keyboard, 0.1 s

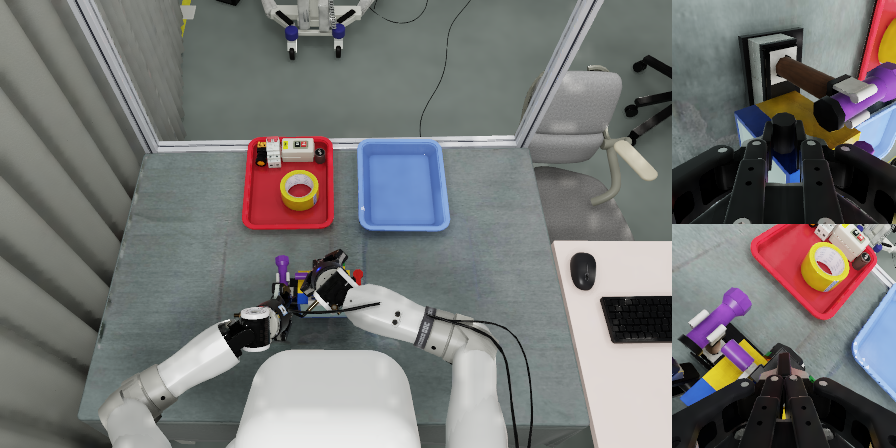R -39 1093 512, -22 75 62, 71 -32 63, 0. L -104 1164 445, 25 78 57, -2 -58 81, 19. Camera 1292, 0 87 49, 100 0 0

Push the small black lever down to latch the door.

R> f3 w4 L> x4
